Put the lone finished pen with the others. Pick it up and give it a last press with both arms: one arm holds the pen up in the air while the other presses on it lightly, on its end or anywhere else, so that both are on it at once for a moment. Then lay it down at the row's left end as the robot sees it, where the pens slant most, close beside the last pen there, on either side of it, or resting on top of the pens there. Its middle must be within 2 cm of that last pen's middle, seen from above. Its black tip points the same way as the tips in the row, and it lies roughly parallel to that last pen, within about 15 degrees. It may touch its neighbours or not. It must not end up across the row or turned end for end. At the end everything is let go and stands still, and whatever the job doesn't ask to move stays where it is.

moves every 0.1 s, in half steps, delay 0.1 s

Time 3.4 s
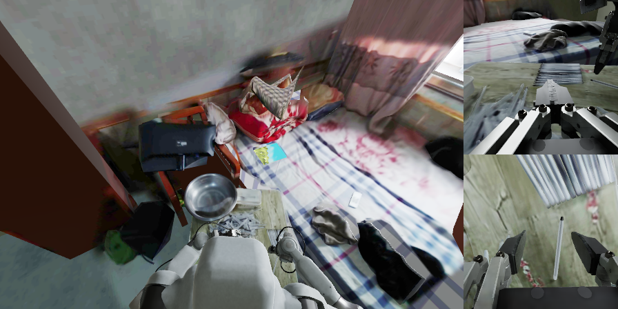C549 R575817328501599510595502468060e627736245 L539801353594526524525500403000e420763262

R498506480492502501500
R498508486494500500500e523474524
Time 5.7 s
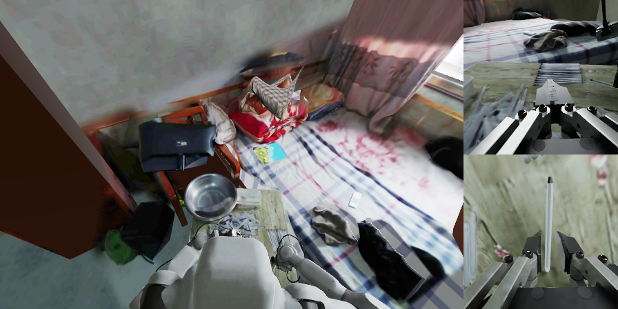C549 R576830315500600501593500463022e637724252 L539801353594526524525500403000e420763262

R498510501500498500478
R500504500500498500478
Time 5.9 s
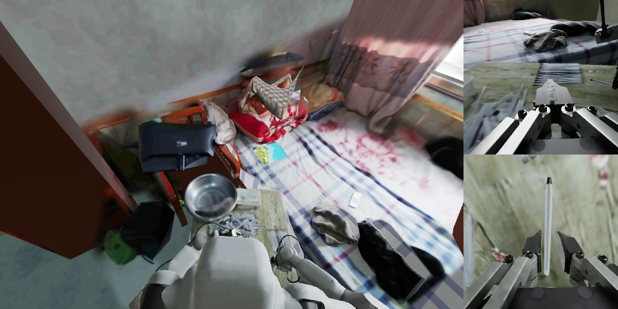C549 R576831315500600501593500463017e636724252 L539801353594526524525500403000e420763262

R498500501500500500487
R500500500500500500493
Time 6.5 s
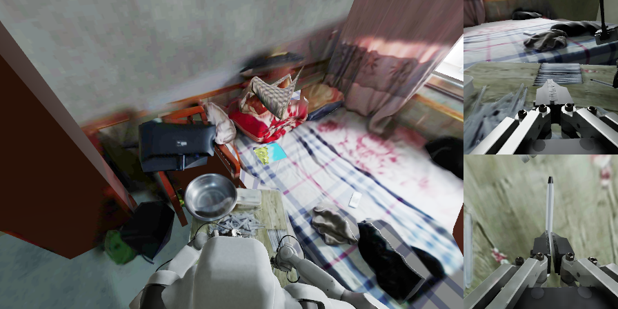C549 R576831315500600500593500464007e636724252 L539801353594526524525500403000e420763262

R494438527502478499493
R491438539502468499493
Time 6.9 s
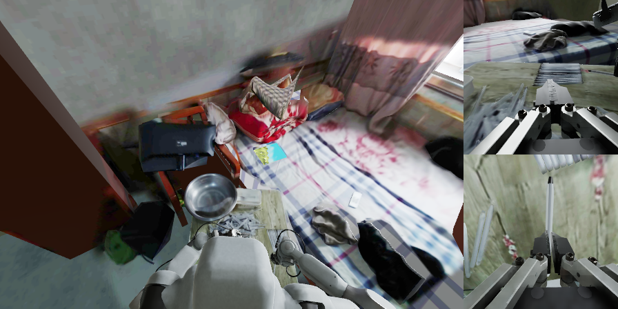C549 R574820319500600499598500481007e638721256 L539801353594526524525500403000e420763262

R488464567502464499493 L526510502
R487472571502466499493 L549520503
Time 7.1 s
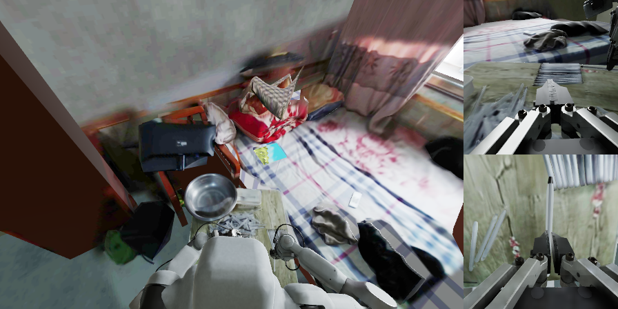C549 R573816325500600500600500494007e638720262 L539802353594526524525500403000e421763262

R491484549502480499493 L540512502
R503488541501482497493e513432578 L537516505
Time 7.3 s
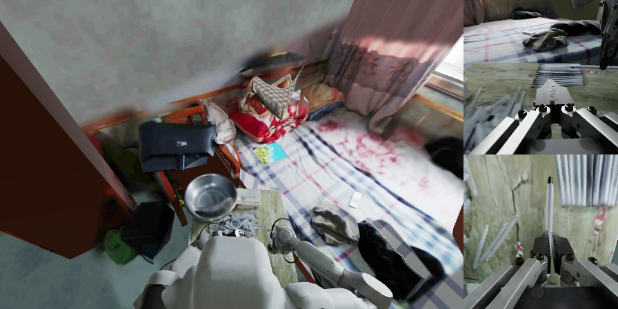C549 R571814331499600501600501505007e638718270 L544804353594525524525500403000e424765263

R493494538500480500493e507426586 L540520508
R503492547501482497493 L549518501
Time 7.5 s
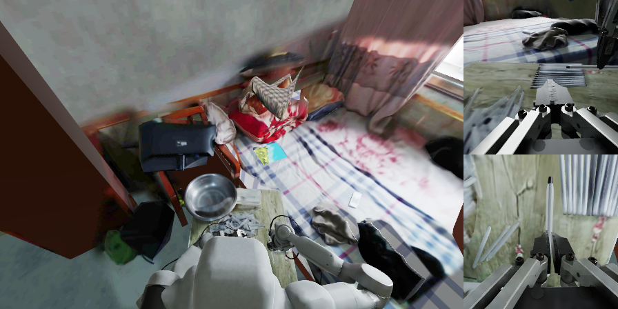C549 R570813334498600500599502511007e639712277 L548806354594526524525500403000e426766264

R504494539501486497493 L537516503
R503496522501492497493 L520510504e502500520
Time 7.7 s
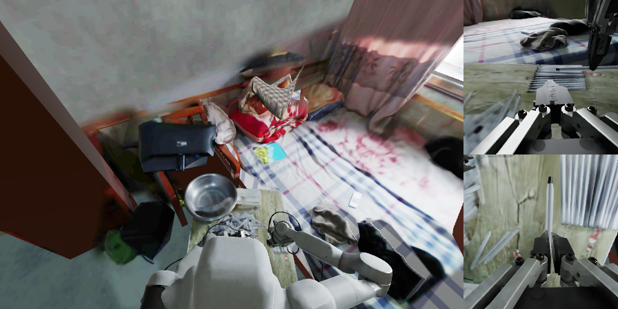C549 R569812338499600500599501517007e639706284 L552807353594525524525500403000e430767266

R502498518501494497493 L516506503e497498522
R495500518499494498493e492474534 L516508503
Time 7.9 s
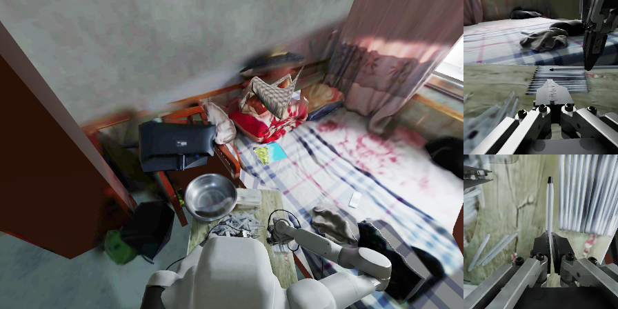C549 R570812341499600501598501519007e639703288 L554808354594525525525500403000e430767267

R499498521e492472534 L517508501
R500498519500496500493 L518506503
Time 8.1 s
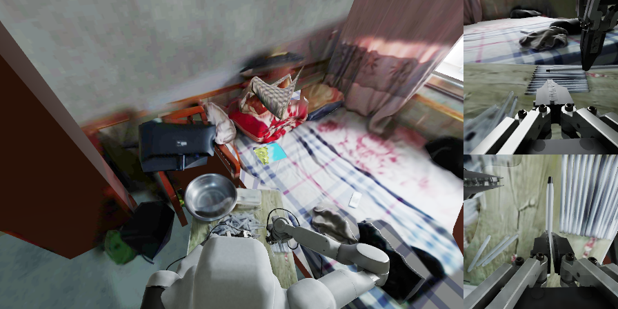C549 R569812342500600500598500521007e638701291 L556809354594526524525500403000e431767269

R499500515 L513506502
R499500515500496500493 L513504502e496498520
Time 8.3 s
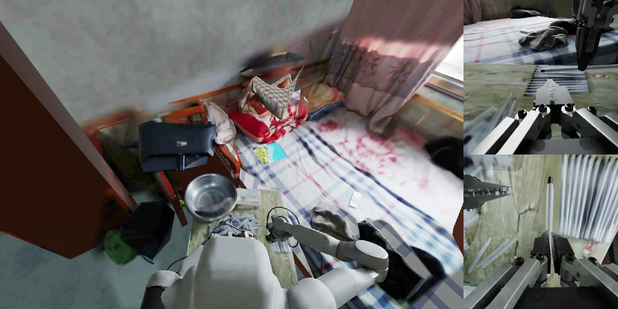C549 R569812344499600500597501522007e638699293 L558810354594526524525500403000e432767269

R498500513500494500493e492478526 L514504504e493496523
R499498511 L509506501
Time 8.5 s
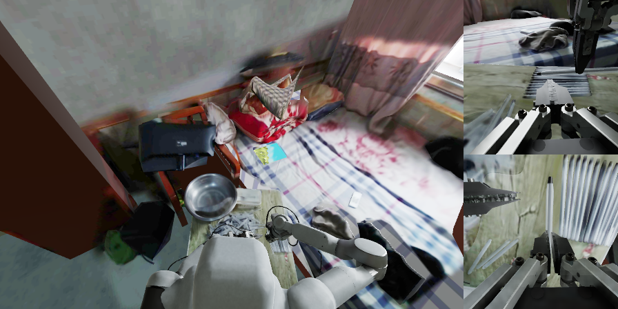C549 R568812345499600500597501524007e637697295 L559810354594525525525500403000e432767271

R502498508 L504504501
hold
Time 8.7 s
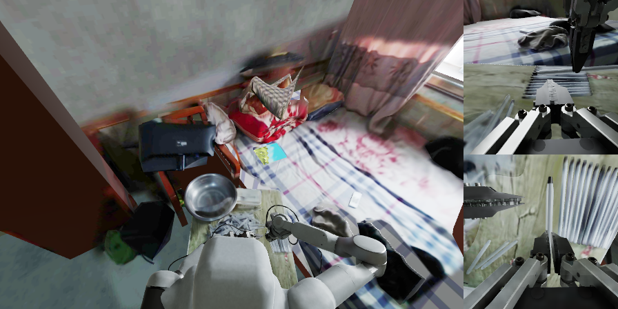C549 R568812346499600500597501525007e637696297 L560811354594526524525500403000e432767272

hold
hold
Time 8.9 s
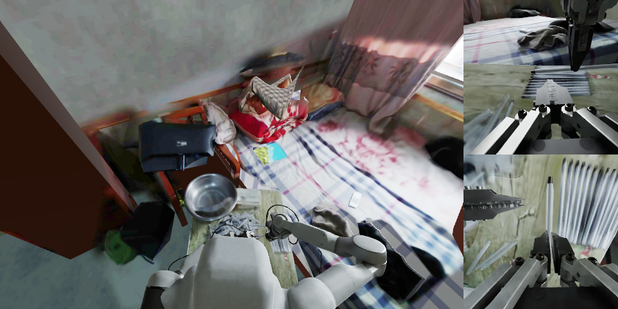C549 R568812346499600500597500525007e637696297 L560811354594526524525500403000e432767272

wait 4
L511498501
L520500502
L521500501
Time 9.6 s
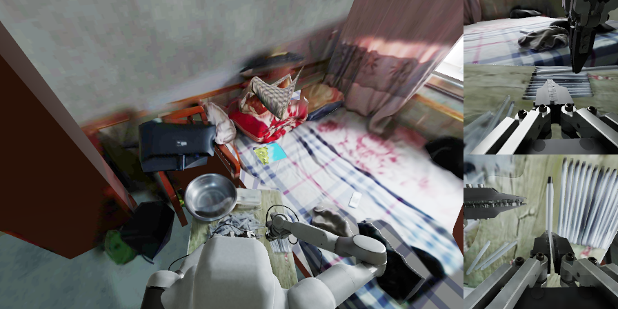C549 R568812346499600500597500525007e636696297 L561810355594525524525500403000e432767272

L511502503
L509502503e492496521
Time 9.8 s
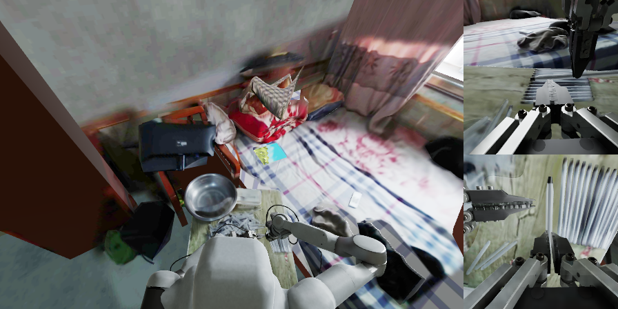C549 R568812346499600500597500525007e636696297 L563810355594525524525500403000e434767273

L511502503e491496524
L510504499
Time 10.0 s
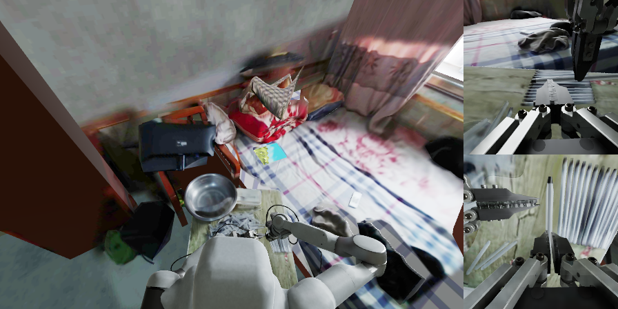C549 R568812346499600500597500525007e636696297 L564810355594525525526500403000e434767275

L511504501
L513502502
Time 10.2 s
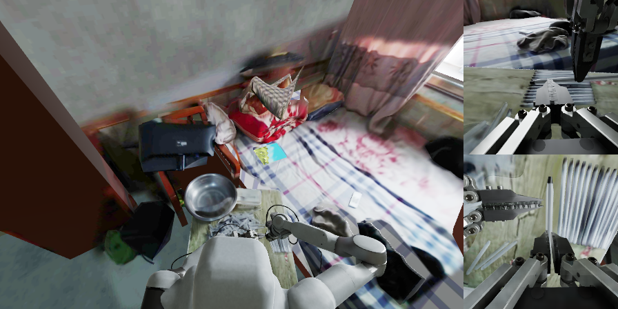C549 R568812346499600500597500525007e636696297 L565810355594525524525500403000e433767276

L509502501
Le495498510
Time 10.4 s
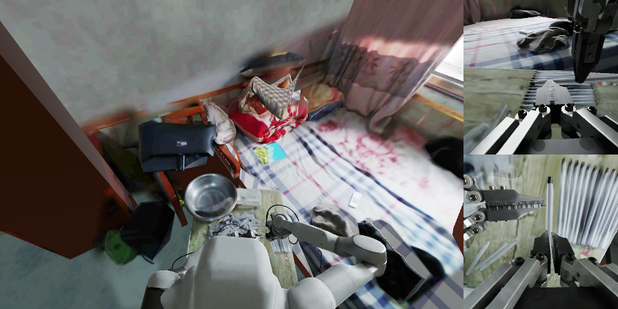C549 R569812347500600500597500525007e636696297 L566811356594525524525500403000e434767277

R495500497 Le493496511
R495500497
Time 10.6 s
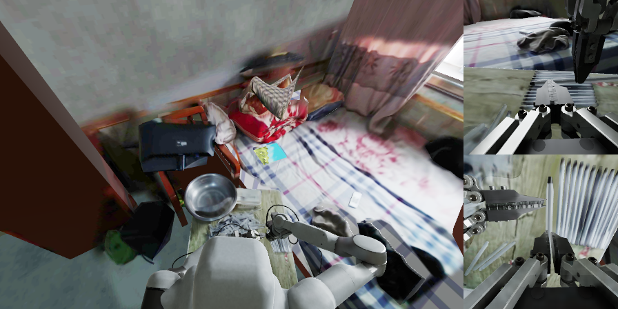C549 R569812347500600501597500525007e636696297 L567811356594525524525500403000e434767278

R495500497
R495500497
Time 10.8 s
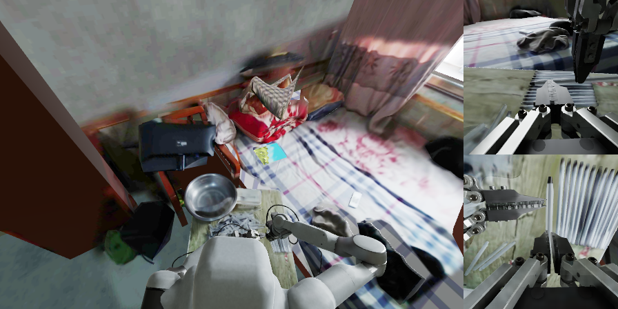C549 R569812347500600501597500525007e636696297 L567811356594525524525500403000e433767278

R495500497
R495500497
R495500497
R497500497
R497500497
R497500497
R497500497
R497500497
R504514518 L479498492
R510528539 L458496488
R522548543 L440486484
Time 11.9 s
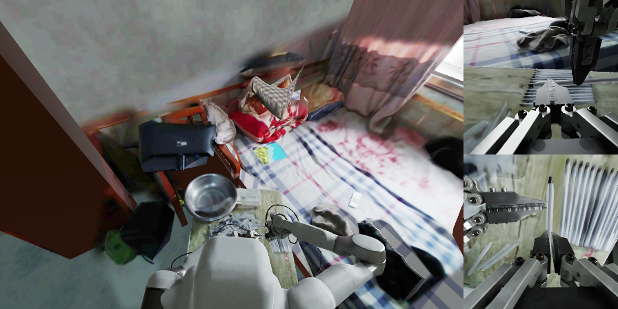C549 R567813348497600500597503526007e636696299 L564811355594526524525500403000e431766277

R533564536502500493493 L429480487
R524552515e480492534 L447484492
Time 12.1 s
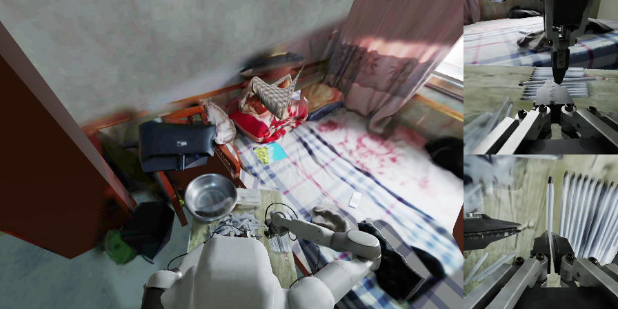C549 R568818352498600501596502527007e633696302 L558809353594526524525500403000e427765275

R521542508e481482533 L453476490
R525536513 L445466486
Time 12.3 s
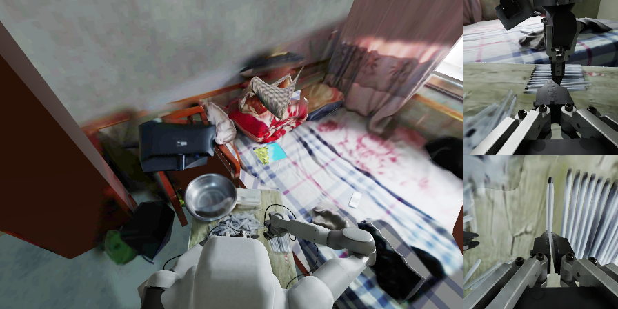C549 R568823352498600500596502527007e631696306 L553808352594526524525500403000e422763273

R522530510 L451474493
R519528506 L463474495
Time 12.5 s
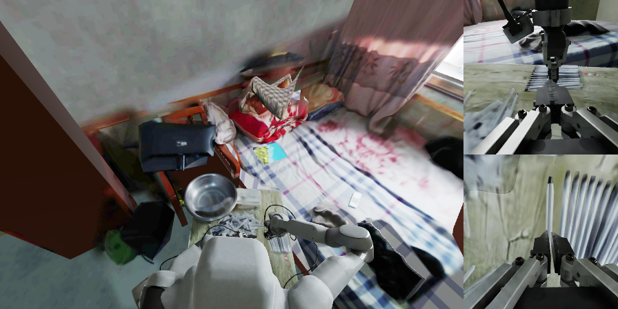C549 R569826353498600500596502527007e630696308 L548805351594526524525500403000e417762271

R515528508e483486526 L463470491
R516526505e481478531 L471482495
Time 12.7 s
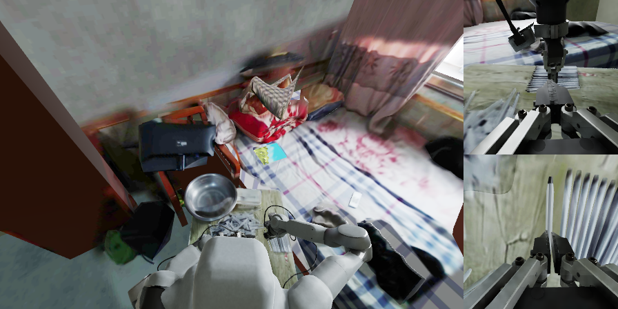C549 R568828353498600500596502527007e629696309 L545802350594525524525500403000e414760270

R521518508 L489494499
R522510510503502495514
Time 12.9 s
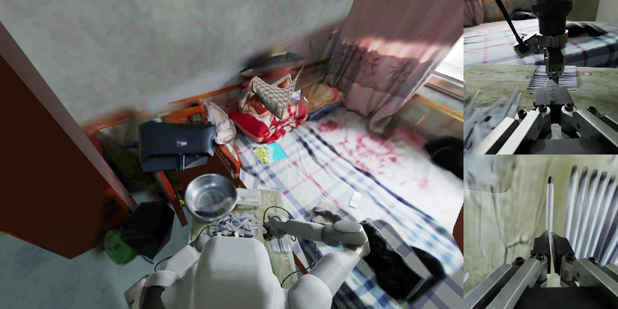C549 R568831352498600500596502527007e627695312 L543801350594526524525500403000e412759269

R518504509
R517502507
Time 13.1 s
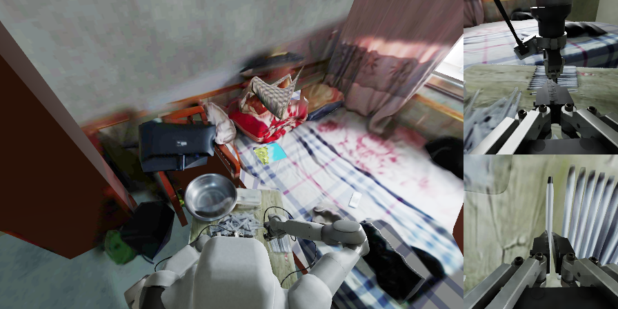C549 R569831353498600500596501527012e627695313 L543801349594525524525500403000e412759269

R516502505501502497494
R516502505501502497492
